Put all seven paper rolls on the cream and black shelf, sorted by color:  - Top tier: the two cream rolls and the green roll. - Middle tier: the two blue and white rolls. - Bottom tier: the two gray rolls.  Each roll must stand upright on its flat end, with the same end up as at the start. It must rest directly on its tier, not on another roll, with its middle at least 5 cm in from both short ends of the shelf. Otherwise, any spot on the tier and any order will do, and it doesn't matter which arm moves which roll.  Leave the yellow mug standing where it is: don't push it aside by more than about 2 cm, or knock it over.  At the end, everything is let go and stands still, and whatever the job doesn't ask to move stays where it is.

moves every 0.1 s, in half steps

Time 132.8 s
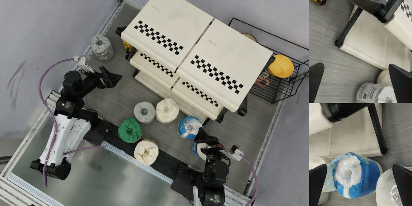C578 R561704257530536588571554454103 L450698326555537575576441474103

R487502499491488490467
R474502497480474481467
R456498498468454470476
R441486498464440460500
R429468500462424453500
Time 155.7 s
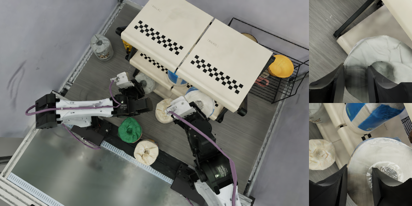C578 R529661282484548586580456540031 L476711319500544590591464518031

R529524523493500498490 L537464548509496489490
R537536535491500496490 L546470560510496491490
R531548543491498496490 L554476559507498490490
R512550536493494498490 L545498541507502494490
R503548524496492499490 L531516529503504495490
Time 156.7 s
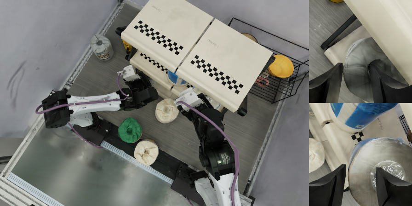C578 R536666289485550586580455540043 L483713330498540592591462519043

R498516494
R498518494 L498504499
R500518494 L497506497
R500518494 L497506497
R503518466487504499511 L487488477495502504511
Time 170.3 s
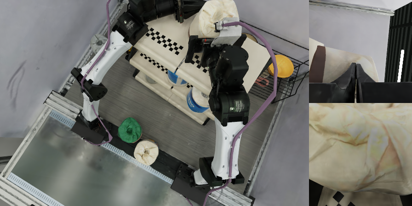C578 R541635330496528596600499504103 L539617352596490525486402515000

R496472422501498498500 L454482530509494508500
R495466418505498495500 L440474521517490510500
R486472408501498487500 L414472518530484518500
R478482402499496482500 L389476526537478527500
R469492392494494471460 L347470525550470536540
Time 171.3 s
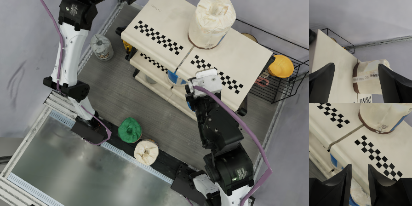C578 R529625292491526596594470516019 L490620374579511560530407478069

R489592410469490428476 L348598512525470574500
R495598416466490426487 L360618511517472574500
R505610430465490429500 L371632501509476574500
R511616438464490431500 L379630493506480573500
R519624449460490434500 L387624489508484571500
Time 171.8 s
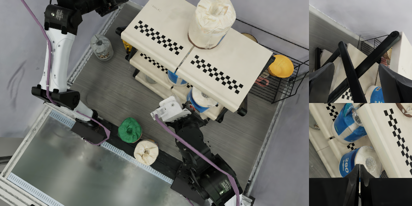C578 R524640279493543590575442533000 L465648379557541572570430484070

R523624456461490436500 L390624486505484569500
R524626462459490437500 L394626487505486569500
R527626463459490437500 L397624490505488569500
R530622466460490439500 L401622495505490569500
R532620468460490441500 L403618503507492567500
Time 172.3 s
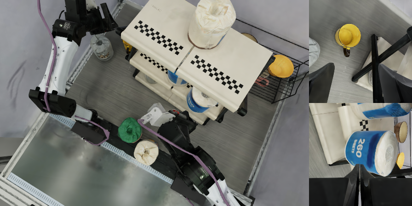C578 R525659275501560580553432550000 L448678376533564570592461493070

R537616475461490443500 L409616509508494564500
R538612481461488445500 L413614515509494560500
R540596493465490450500 L429600520510496551500
R543586504468490455500 L441588527512496540500
R549560517476498467500 L463566531512498526500
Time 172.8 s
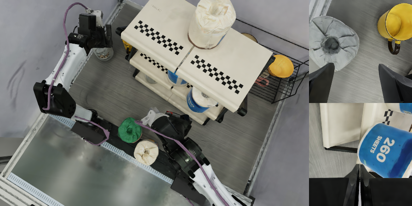C578 R529678274514573567530432567000 L434709374507576565600496494070

R553540524483502478500 L480560533508498514500
R538524516488502487500 L491536527508498506500
R523520506489498491500 L496512522509498502500
R509522495489496491500 L497490520511496501500
R505524490489498491500 L497484518510496499500
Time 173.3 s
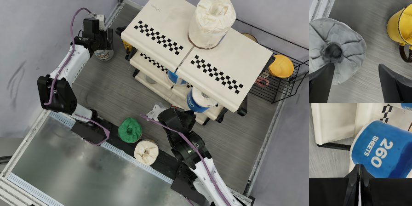C578 R534679278518573566528432568000 L433716376504576565600500494070

R509524489489500491500 L498486513508496500500
R509524487487500491500 L496488509506498500500
R509524487487500491500 L496490509506498500500
R509526487487500491500 L496490507
R511524487487500491500 L498490507
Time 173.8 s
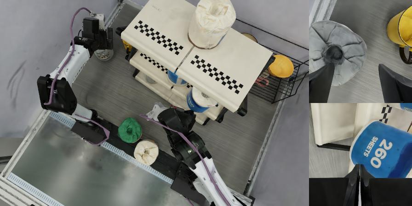C578 R534679279517573566528432568000 L432716377504575566600500494070

R511524487487500491500 L498490507
R511524487487500491500 L498490507
R511524487487500491500 L498490507
R511524487489502491500 L498490507
R511524487489502491500 L498490507
R511524487489502491500 L498490507
R511522487490502493500 L497492505
R511520487490502493500 L497492505
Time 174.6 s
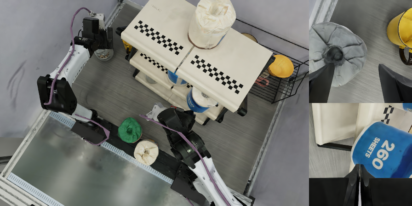C578 R534680279518574565527432569000 L432716378504574567600500494070

R509518489490502493500 L499494502
R509514489492502494500 L498494501
R509514489492502494500 L498494501
R511510487492502494500 L500496500
R511512487492502494500 L500496500
R511510487492502494500 L500496500
R511510488492502494500 L500496500
R511510488492502494500 L500496500
R523516493490502493500 L498510507500496500500
R535522498487502489500 L496522516500494500500
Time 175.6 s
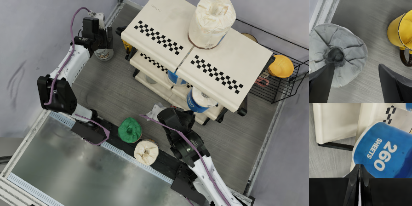C578 R535681279519574564526433570000 L432715378503574567600501495070

R541512511489502491500 L497538520
R536502525492500494500 L498552521
R528498533 L499550517
R527492542 L501540516499498498500
R523486545 L501528512
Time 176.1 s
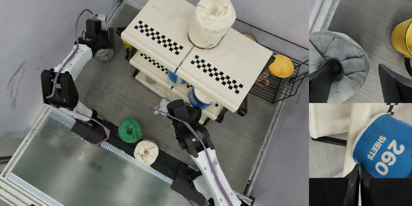C578 R542683283523577560526436572000 L432722382502574568600501496070

R521484544505496503500 L500524506
R512484536505496503500 L500520500498500499460
R506484529505496503500 L499516498498500499460
R490488507505498503500 L498452501503498497460
R476494490505500503500 L499390502510496497464
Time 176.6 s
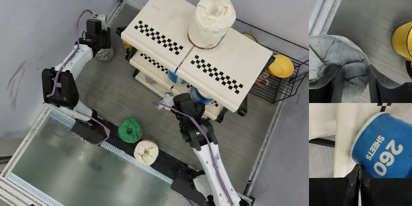C578 R545683287522577560526436573000 L432723383502573568600501496035

R467494472505500505500 L505370496509500495466
R463494459507502504500 L513356494511506495467
R472494448508506506500 L526364480515516494467
R485494442509512508500 L537386462511524495490
R499494444508516512500 L539422441503528497490
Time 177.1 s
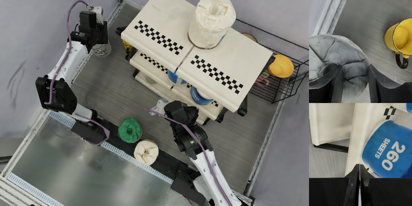C578 R538683283518576563526435571000 L432708381504572569600501494034

R507500446506518513500 L536446429500530500490
R513504452504520513500 L537452427502532501490
R516506454504520513500 L536458423504534501490
R518506460504520515500 L535466417504536501490
R520508461504520515500 L536470417505536503490
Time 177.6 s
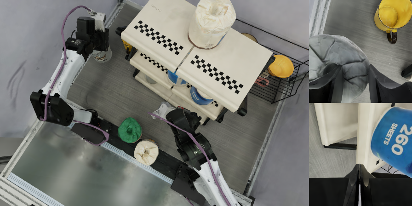C578 R538683277516574565538435565000 L436702369513573567598502479034

R522506462507522519500 L541476411505540503490
R524506466509522523500 L545480404505544503490
R526508468510526528500 L548486393507550502490
R530506473514530534500 L549490382507554504490
R534508474517534539500 L561496366509564504490
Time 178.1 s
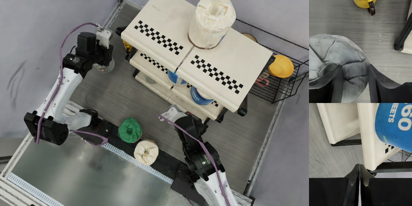C578 R543684271516572567555437555000 L443702349527572564589506454034

R536508473521536544500 L571500355509570504490
R540508472524538549500 L584506351512576505490
R542506473529538552500 L592510351512580507490
R540504474533538551500 L610502362521584502490
R537504475537536550500 L622492374526584497490
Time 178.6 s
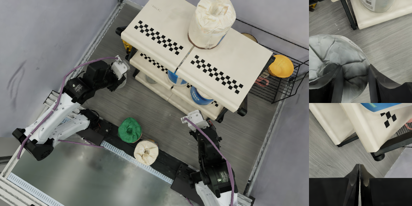C578 R553685265516566573579447531000 L458704323551570550560513421034

R533502476541536549500 L630494380529586494490
R533502476545536547500 L639494383531586491490
R534500480549538548500 L648488385535588486490
R535500484551538548500 L656482383540588480490
R539500485555540547500 L666478388546590472490
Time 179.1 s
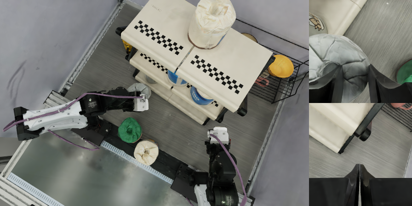C578 R565687256525547585594467491000 L485709292574565516497527404034

R542502488557542546500 L674472390553592466490
R542504488555540540500 L667468444546574466490
R540502488554538536500 L657464490541556468490
R527500494543528527500 L622460534526532474490
R518502497533518520500 L596446560516512477490
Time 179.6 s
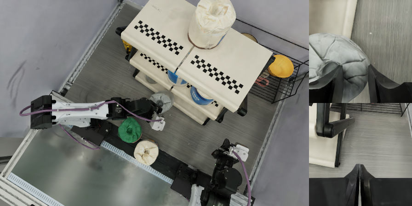C578 R575691251544529585590492457000 L507717286578563500464544418033

R504494505520506513500 L570430542509508474490
R498492509515500508500 L552428516505508474490
R496492509510498505500 L540438495504510476490
R495494510507498504500 L537444490503510480490
R496496507505498503500 L535446490503510480490
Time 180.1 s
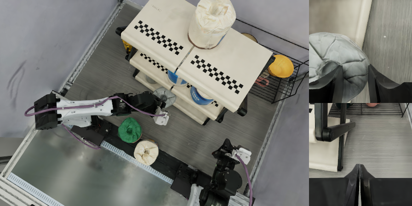C578 R576690251544526586589498455000 L510715291579561502466547419033

R497498505 L533446491503510480490
R497498505 L533446491503508480490
R497498505 L533446493503508480490
R497498505 L533446493503508480490
R497498505 L533446493503508480490
R497498505 L533446493501508481490
R497498505 L533446493501508481490
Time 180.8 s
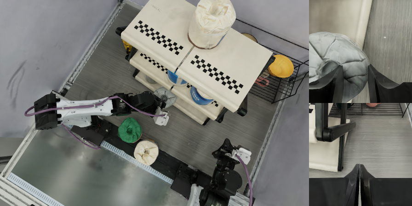C578 R576690251544526586589498455000 L511714290580560501466548419033

R497498505 L531450493501506483490
R497498505 L526456495502506485490
R499498504 L524460495502506487490
R499500504 L521462494502506487490
R499500504 L521462494502504487490
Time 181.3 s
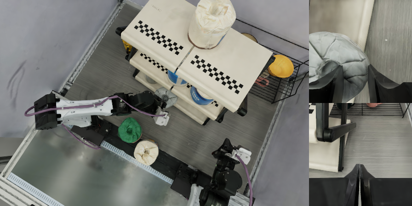C578 R576690251544525586589498455000 L512713290581559501466548420033

R499500504 L521462494501504487490
R499500504 L521462494501504487490
R499500504 L522462496501504487490
R499500504 L521462494501504487490
R499500504 L521462494501504487490
L521462494501504487490
L521462494501504487490
L521462494501504487490
L520464496501504487490
L516474498501504489490
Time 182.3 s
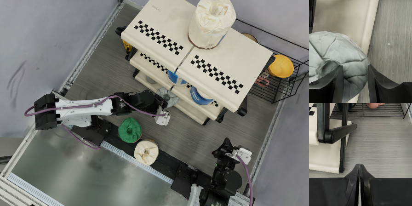C578 R576690252544524587589499455000 L514710290583556500467550420033

L508486498500502494490
L503494497
L501496498
L501496498
L514500513500502500490
L524504526499504502490
L539506541
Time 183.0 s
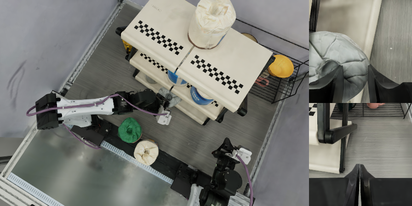C578 R576690252543524587589499455000 L517708292584554499466550420033

L540512551500502500490
L522534540501502502490
L506552521499504504490
L498548507499506504490
L494544500499504504490
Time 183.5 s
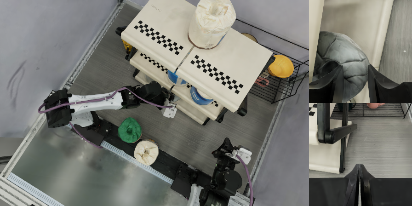C578 R576690252543524587589499455000 L522712298584554499466550420033

L487540498500502506514
L485538498498502507514
L485538498498502509514
L483540499498500509500
L481542499497500511500
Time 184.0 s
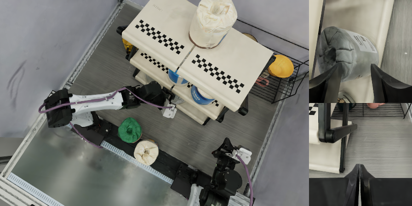C578 R576690252543525587589499455000 L522711298585553498466551421045

L481542499497498511500
L481542499497498511500
R481514499490486495540 L446544486494496523512
R464526498480472489540 L411544471491492534512
R445540497468454484540 L394506472492488531509
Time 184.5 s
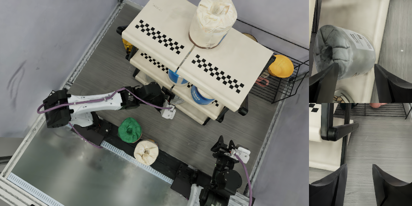C578 R574691252539526588592496460040 L520711297584555498465550421057

R430550495461442480540 L387466476495484526500
R412556492456426477540 L374468459492478531500
R399558489453414474534 L365484441491472540500
R392554485454402471512 L360510417491468548460
R389548482458394470506 L353528409491462555460
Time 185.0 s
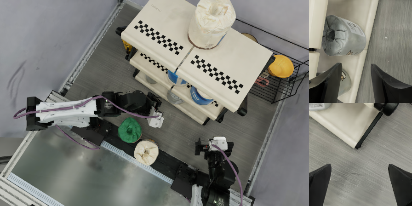C578 R559704252503549587598481507090 L504696285581558503468549419032

R388546478465388473500 L355544406493458554460
R389546476470386475500 L356548412496456553482
R388546474476382480500 L361558415504454551488
R390542473479382483500 L367562420509454547500
R392542473482380488500 L374562422513454540500
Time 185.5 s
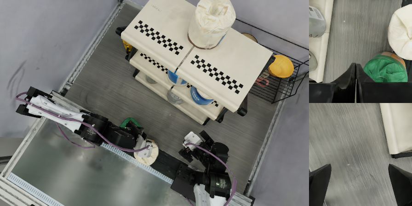C578 R540717249459570559568480571090 L486698256568574504465537414000

R392540473487380491500 L379562426518456532500
R394540472491380498500 L387564433521456521500
R394538472495380504500 L396562436524460512500
R403534474495392512500 L415572451528462504500
R408526476496402516500 L436578464531464499500
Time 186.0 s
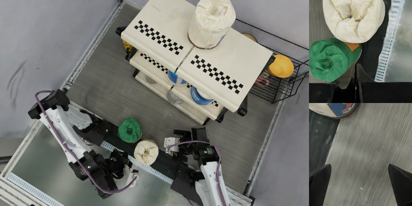C578 R522732244437577507505495600090 L468710231557581512468536413000

R427514484497424518500 L459572493534468496500
R437502489499442519500 L474560510534476494500
R457488496503464518500 L488532531529482494500
R470480496502478516500 L493512541526486495500
R480472495504488513500 L494500545523490493500
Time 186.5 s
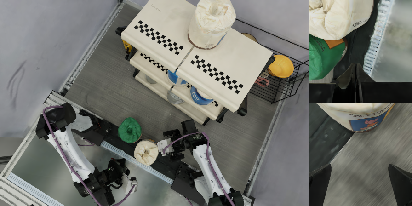C578 R516737242435574487478498597090 L465719225556580522475541412000

R482472495501492512500 L494498545524492495500
R484474494499494511500 L492498546526494497500
R484474494498494509500 L492500546526494497500
R486474494498494509500 L493500548527496499500
R485474492498494509500 L491500548527496499500
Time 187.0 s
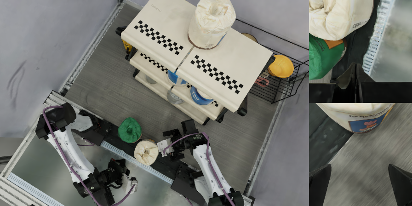C578 R515737243434574487476496597090 L465719224556580522477541412000

R485474492498494509500 L491502548527496499500
R485474492498496509500 L491502548527496499500
R485474492498496509500 L492500550527496499500
R485474492496496509500 L491500548527496499500
R485474492496496509500 L491502548527496499500
R485474492496496509500 L491502548527496499500
R485474492496496509500 L491502548527496499500
R485474492496496509500 L491502548527496499500
R485474490496496509500 L491502548527496499500
R487478491498496507500 L491502548527496501500
R492484488497496505500 L489502543523498502500
R496490487497496503500 L490502536518498503500
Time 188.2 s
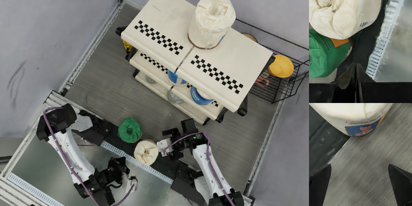C578 R514735244432572487476494597090 L465719227557577527479546414000

R496490487 L492502529514500504500
R499490488 L491502527514500504500
R499490488 L491504526512500505500
R499490488 L491502526512500505500
R499490488 L491502526512500505500
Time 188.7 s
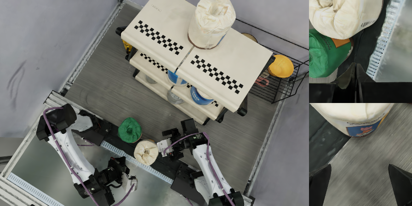C578 R514735243432572487475494597090 L465719227558577528480547414000

R486492473490490509500 L485524529523494502500
R473496456487482518500 L480544531534488496500
R458500464481472528500 L492570502531488491500
R449508475474464534500 L506580477521488486500
R442520487471464531500 L527568499518492489500
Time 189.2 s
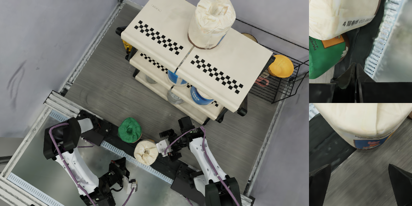C578 R508737241427563472464500593090 L464730225558571540484558420000

R435522498477466527500 L544554523516496491500
R435512485487478520500 L553520539510498493500
R438504474493490512500 L556500551507500496500
R448494465498498509500 L550492552508500500500
R455492461497502505500 L541488549507502502500
